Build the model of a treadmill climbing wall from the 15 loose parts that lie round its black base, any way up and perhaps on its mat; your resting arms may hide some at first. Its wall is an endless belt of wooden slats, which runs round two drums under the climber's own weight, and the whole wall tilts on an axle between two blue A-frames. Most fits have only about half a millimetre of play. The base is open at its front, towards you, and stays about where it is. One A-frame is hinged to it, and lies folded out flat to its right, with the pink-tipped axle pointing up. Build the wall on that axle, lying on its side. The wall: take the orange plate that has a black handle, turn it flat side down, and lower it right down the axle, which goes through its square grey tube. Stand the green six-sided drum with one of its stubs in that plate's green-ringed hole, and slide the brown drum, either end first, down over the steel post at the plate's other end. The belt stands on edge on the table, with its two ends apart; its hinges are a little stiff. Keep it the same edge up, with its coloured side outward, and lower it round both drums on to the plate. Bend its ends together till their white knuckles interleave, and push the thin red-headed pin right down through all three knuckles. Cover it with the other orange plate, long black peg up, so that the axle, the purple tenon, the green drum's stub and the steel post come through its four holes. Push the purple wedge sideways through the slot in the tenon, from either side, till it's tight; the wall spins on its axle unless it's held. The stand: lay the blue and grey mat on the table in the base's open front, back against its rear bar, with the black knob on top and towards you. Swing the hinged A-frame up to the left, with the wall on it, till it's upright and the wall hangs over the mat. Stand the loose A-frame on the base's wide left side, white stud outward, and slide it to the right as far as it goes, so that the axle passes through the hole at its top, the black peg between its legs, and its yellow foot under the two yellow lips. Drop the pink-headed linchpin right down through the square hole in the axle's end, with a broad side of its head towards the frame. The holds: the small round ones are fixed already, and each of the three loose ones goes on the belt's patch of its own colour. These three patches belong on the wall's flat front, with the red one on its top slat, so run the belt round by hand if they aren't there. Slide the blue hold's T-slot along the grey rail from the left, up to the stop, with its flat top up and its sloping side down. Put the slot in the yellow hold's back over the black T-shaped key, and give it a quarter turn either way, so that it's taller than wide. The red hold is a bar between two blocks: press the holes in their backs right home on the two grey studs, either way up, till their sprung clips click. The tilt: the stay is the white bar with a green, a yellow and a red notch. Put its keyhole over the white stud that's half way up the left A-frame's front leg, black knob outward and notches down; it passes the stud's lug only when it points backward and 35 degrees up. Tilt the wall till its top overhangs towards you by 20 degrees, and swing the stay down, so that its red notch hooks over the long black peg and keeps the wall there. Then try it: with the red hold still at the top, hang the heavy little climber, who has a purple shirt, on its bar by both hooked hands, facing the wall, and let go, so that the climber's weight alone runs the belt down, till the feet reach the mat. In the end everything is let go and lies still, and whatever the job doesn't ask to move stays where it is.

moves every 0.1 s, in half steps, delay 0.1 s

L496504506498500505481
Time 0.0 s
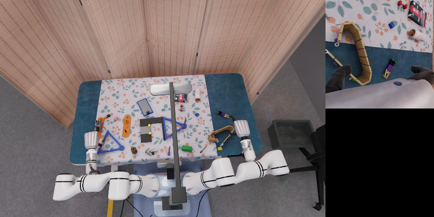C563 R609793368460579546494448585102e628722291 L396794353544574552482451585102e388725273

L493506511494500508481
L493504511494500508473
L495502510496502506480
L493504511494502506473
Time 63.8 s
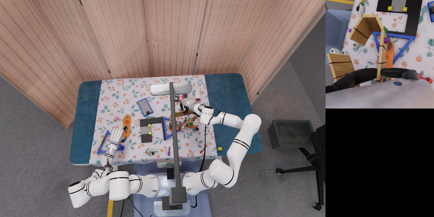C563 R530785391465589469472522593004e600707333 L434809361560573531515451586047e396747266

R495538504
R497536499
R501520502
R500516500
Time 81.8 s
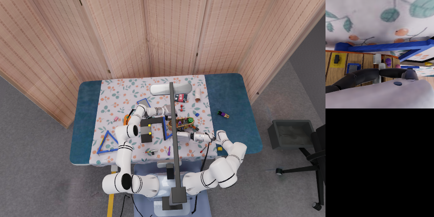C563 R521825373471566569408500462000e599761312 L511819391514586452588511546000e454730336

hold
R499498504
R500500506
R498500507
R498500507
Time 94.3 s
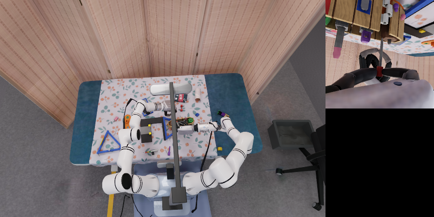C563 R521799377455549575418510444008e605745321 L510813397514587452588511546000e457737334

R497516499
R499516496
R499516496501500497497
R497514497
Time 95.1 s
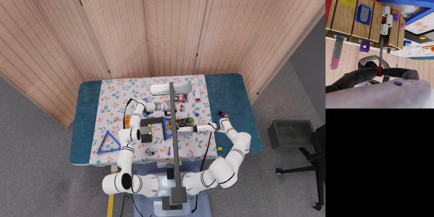C563 R521803377456550575418512444008e603748322 L510813397514587452588511546000e457737334

hold
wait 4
R500502500
R500504500
R500506500
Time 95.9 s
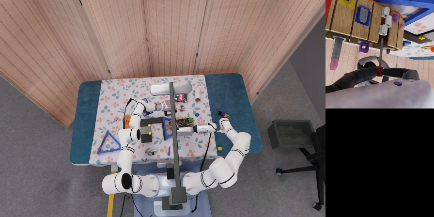C563 R521804377456550575418512444008e603748322 L510813397514587452588511546000e457737334

R500506500
R500506500
R500506500
R500506500
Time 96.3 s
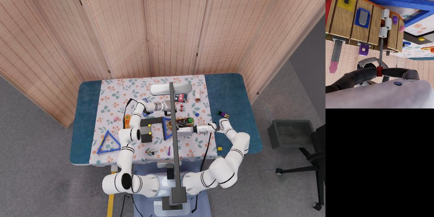C563 R521805377456550575418512444008e602749322 L510813397514587452588511546000e457737334

R500506500
R500506500
R500508500
R500508500
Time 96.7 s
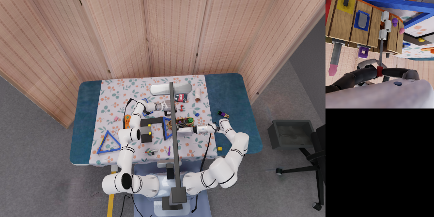C563 R521806377456550575418511444008e601750322 L510813397514587452588511546000e457737334

R500510500
R500510500
R500510500
R500504500
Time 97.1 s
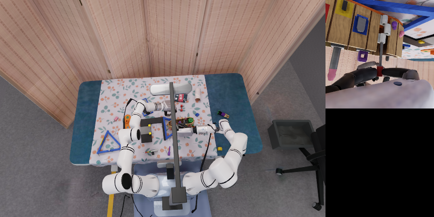C563 R521808377456550575418512444008e600751322 L510813397514587452588511546000e457737334

hold
hold
hold
R497500499
R495500498
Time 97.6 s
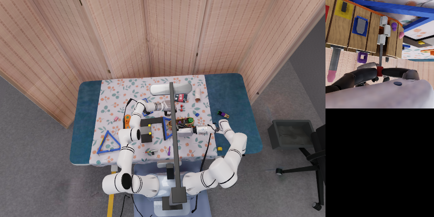C563 R521808376456550575418511444008e599751322 L510813397514587452588511546000e457737334

hold
hold
hold
hold
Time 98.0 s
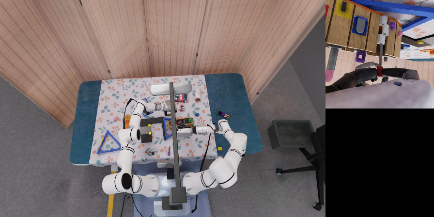C563 R520808376456550575418511444008e600751322 L510813397514587452588511546000e457737334

R499500496
R498500494
R498500494
hold
hold
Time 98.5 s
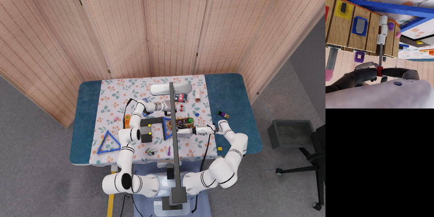C563 R520808375456550575418511444008e600751321 L510813397514587452588511546000e457737334

hold
hold
R500504500
R503506501
R503508501
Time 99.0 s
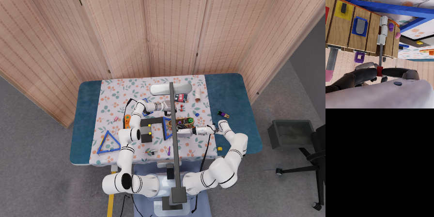C563 R520808375456550575418511444008e600751321 L510813397514587452588511546000e457737333

R501508502501500502497
R498508501
R498508501
R500510500
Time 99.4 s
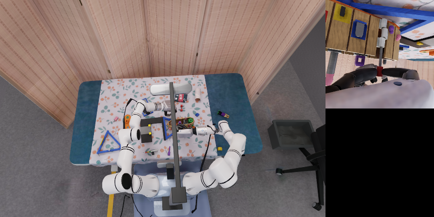C563 R520810375455549575418511444008e598753322 L510813397514587452588511546000e457737333

R500510500
R501508502
R501510502
R501510502
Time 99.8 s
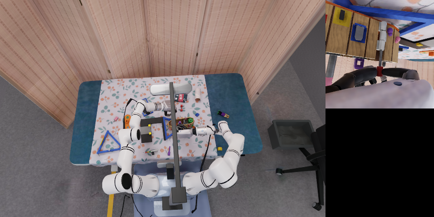C563 R520811375455549575418511444008e597754322 L510813397514587452588511546000e457737333

R501512502
R501508502
R501504502
hold
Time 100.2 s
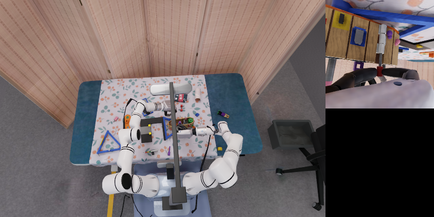C563 R520812375455549575418511444008e595755322 L510813397514587452588511546000e457737333

hold
R501502502500502500514
R501502502500502500507
hold
hold
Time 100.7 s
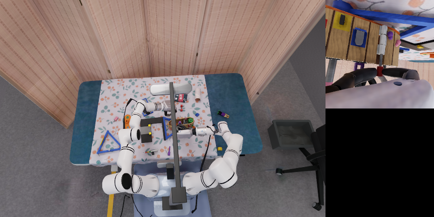C563 R520813376456549575418511444009e596755322 L510813397514587452588511546000e457737333

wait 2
R501498497500500500509
R502498495500500500509
R503478497500500500505
R502460499
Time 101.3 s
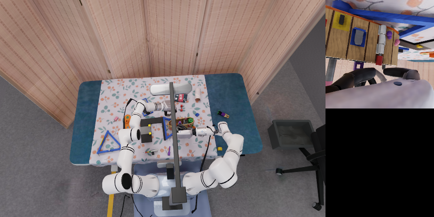C563 R520812375456549575417511444012e597754321 L510813397514587452588511546000e457737333

R503470501
R503490503
hold
hold
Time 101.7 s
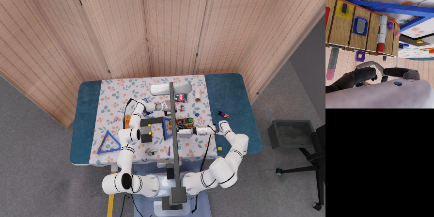C563 R520808375456549575417511445013e601751321 L510813397514587452588511546000e456736334

R500490500 L470500498500498500500
R500480500 L441498496
R501474502 L425496497503494501500e437416520
R503484503 L456490501502492499500e460438512
R503494501 L457488505502490499514
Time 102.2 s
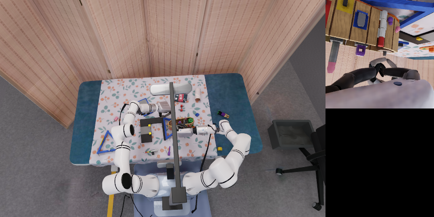C563 R520804375456549575418511444013e603749320 L500813395514587452588511546000e449728336

L441494500503492501510
L432494499500490500500
L431492503503488501522
L430494500503486501522
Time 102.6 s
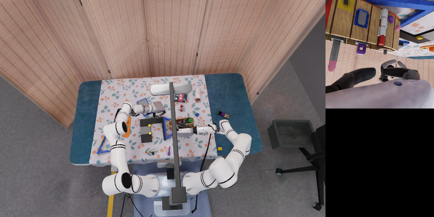C563 R520804375456549575418511444013e604749320 L488812395516587454585511551010e441721336

L454494502503490501512
L452494502503488501520
L440494498503484501519
L435496502503482503510
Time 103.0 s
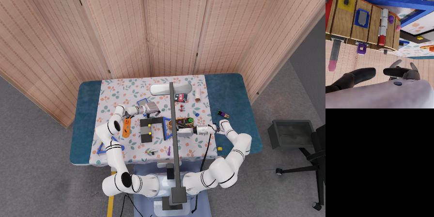C563 R520804375456549575417511445013e604749320 L478812394518588457581511557035e433717334

L437494503505480502500
L432492501506476504500
L426494501504474505500
L429492502506472504500
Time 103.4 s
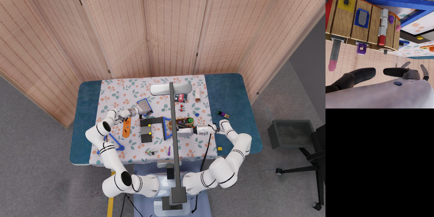C563 R520804375456549575417511445013e604749320 L464811394521591463572512569038e423712330

L427494503508468504500
L447496500503474501500
L447498500503472501500
L449496505508472504500
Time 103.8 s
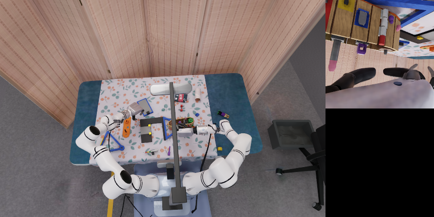C563 R520804375456549575417511445013e604749320 L451811395522593472558510581038e412711323

L456500496502472499500
L463504492499468496500e517466513
L451502500504462501500e539454531
L439504509510460505500
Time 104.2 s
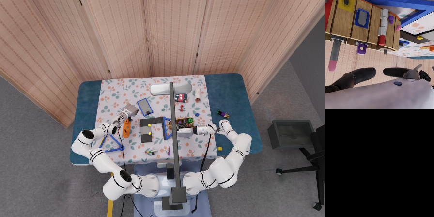C563 R520804375456549575417511445013e604749320 L442811394524595480542509590038e408712319

L444510505508460506500
L450520503508462506500
L459526504508466504500
L475518501505480502500
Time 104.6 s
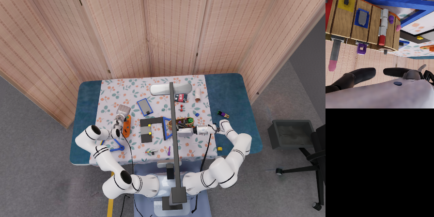C563 R520804375456549575417511445013e604749320 L430814395523597493516504599038e414711324

L487520500503488501500
L491526503503490501500
L493530498501492502500
L493524498501494502500
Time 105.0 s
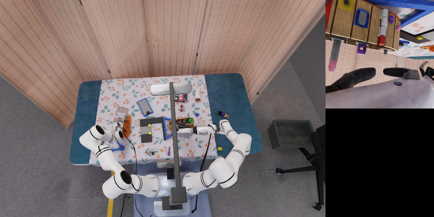C563 R520804375456549575417511445013e604749320 L428819396522597497507502600038e417716326

L493518498501494502500
L493516498
L494516500501496502500
L494516500503496501500
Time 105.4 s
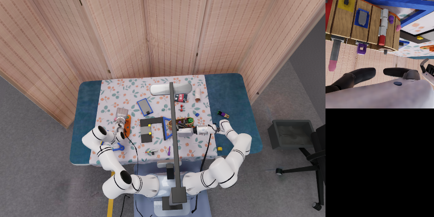C563 R520804375456549575417511445013e604749320 L426822396521598498503501600038e418720327

L496516499502496499500
L496510499
L497504499
hold
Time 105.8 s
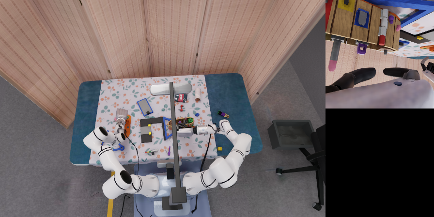C563 R520804375456549575417511445013e604749320 L425825396521598500501500600038e418723327

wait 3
L504518501500498500500
L509538501
L509544497
L508540497
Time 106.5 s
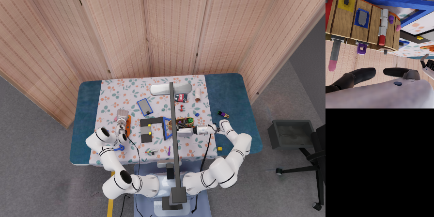C563 R520804375456549575417511445013e604749320 L426829396521598500500500600038e420727327

L504526501498500501484
L504516499498500501484
L500506500500500500469
L500502500500500500476
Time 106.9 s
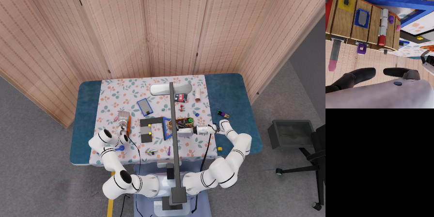C563 R520804375456549575417511445013e604749320 L427834396521598500500500600025e421731327

L498500501500500500484
L500500500500500500484
L499500498500500500484
L499484498
L500466500
L498452505
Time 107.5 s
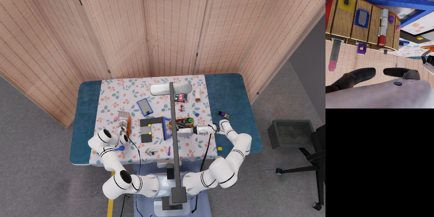C563 R520804375456549575417511445013e604749320 L427833395522598499500501600021e420730327

L498450507
L498470505
L498486505
hold
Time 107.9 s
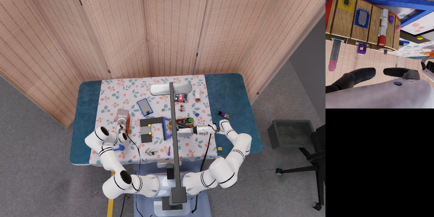C563 R520804375456549575417511445013e604749320 L427826396521598500500500600021e419723328

hold
L499496504
L499496504
L501498502
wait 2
R527502499500508500510 L516474498500506500490
R556506495500516500510 L531448497500512500490
R572510493500520500507 L537436502503514501490
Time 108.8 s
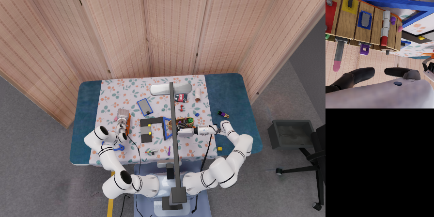C563 R524804375459549577416511447018e606748318 L429823395521598498503501600021e419720328

R547506496500514500500 L524456502501508502490
R545506497500512500511 L536466500500512500490
R556504495500516500511 L549462495500518500490
R569508492498520501506 L560458496500522500490
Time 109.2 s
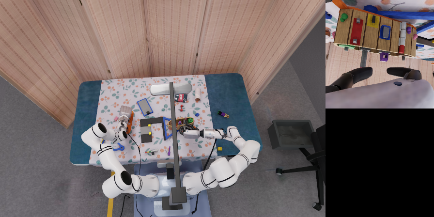C563 R535806374467549581410511457026e612748310 L436813395521598497512500599021e420712328

R547504494500514500500 L542470498500516500490
R547506494500512500511 L544474497500516500490
R557504494500516500511 L555470493500520500490
R570508494500520500507 L566464495500524500490
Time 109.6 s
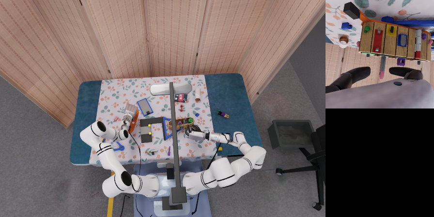C563 R546807372476550583406511467033e616748302 L446806394520598495524500597021e421705328

R547506496500514500500 L545476497500516500490
R547506494500512500511 L545478497500518500490
R559506494500516500511 L557476492500522500490
R569508492500520500507 L570470494500526500490
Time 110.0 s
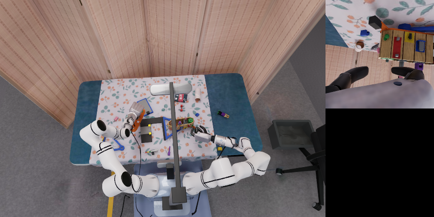C563 R557808371486550586403511478041e619748295 L457801393519598492537500593021e422701327

R547504496500514500500 L547480496500518500490
R521502499 L547482496500518500490
L559480492499522498490
L572474493499524498490
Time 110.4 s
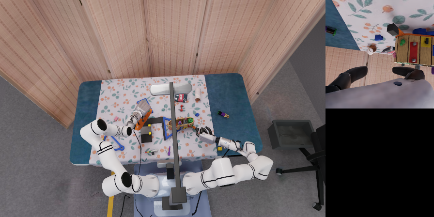C563 R565809370493550586402511485043e620748290 L468796392518598489551500586021e424697327

L545482497500516500490
L548482498500518500490
L558482496500522500490
L570476494500526500490
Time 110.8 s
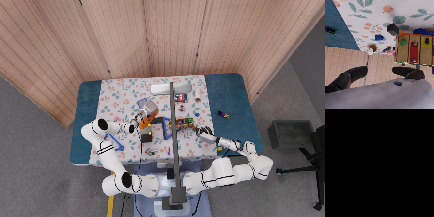C563 R565809370493550586402511485043e620748290 L480792392517598487563500578021e426695327

L547486494500518500490
L547490494500518500490
L559488494500522500490
L571486492500526500490
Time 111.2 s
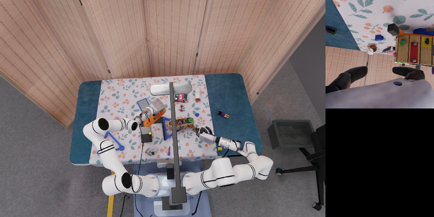C563 R565809370493550586402511485043e620748290 L491788391515598485573500568021e427695328

L547492494498516501490
L546494492498518501490
L561492491498524501490
L571490492500526500490
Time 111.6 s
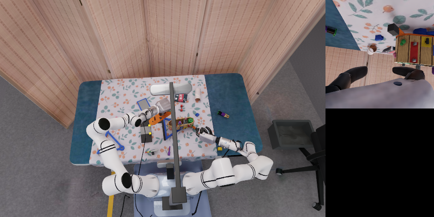C563 R565809370493550586402511485043e620748290 L503785390512598483583500556021e428698329

L542498493500516500490
L543500491498516501490
L557500492498522501490
L573498491497526499490
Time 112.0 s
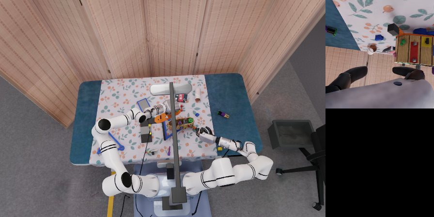C563 R565809370493550586402511485043e620748290 L514783389509598482590500543021e429707332

L543504491496514499490
L545510488497514499490
L557514492500522500490
L565514485496522499490
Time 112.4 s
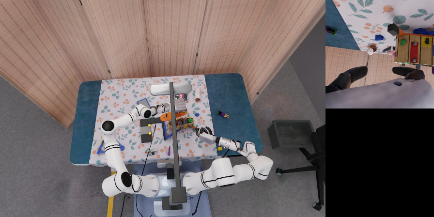C563 R565809370493550586402511485043e620748290 L525784389506598482595500530021e433718334

L550512484495516498490
L532518489497510499490
L521528493496506499490
L514528493
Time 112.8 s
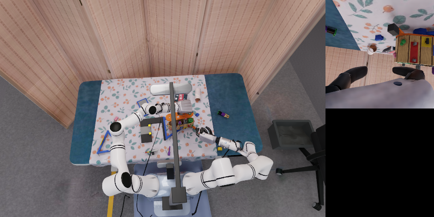C563 R565809370493550586402511485043e620748290 L533787388504598481598500520021e441727335

L513522493497504499490
L511518494
L509516495
L509516495500504500490
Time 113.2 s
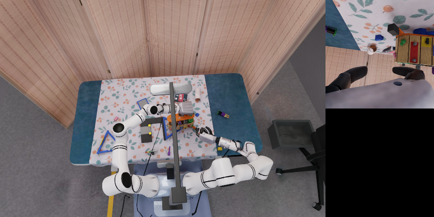C563 R565809370493550586402511485043e620748290 L535791387504598480598500518021e444730335

L508514497
L511514494
L507510495
L503506497
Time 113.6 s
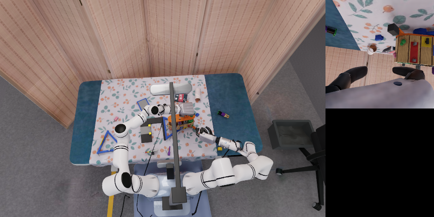C563 R565809370493550586402511485043e620748290 L536793387504598480599500517021e445732335

L501502497
L503502497
L503502497
L501502496
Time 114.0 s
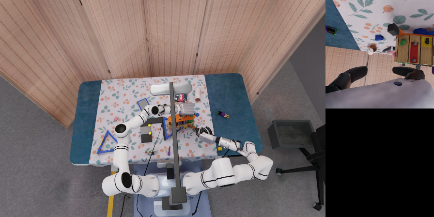C563 R565809370493550586402511485043e620748290 L537793387504598480599500517021e446733335

hold
hold
hold
hold
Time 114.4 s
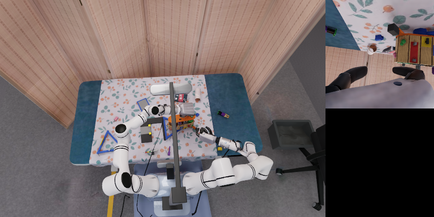C563 R565809370493550586402511485043e620748290 L537793387504598480599500516021e446733335

L500506500501500497490
L500510500502500495490
L501510497
L502506499
L502506499
